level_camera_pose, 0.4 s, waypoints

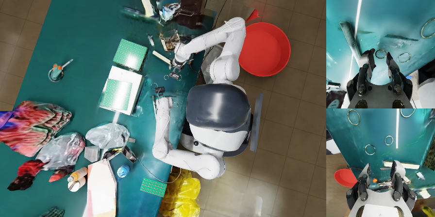R 84 1381 392, -16 97 -20, -91 -6 41, 60. L 1 1473 151, -2 99 13, 99 0 17, 29. Camera 1505, 0 100 7, 100 0 0
R521845348484597480409494541060 L500868288498599513599500517029

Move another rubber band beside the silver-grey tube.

R523846348487597482407495537058 L500871288498599513599500517027
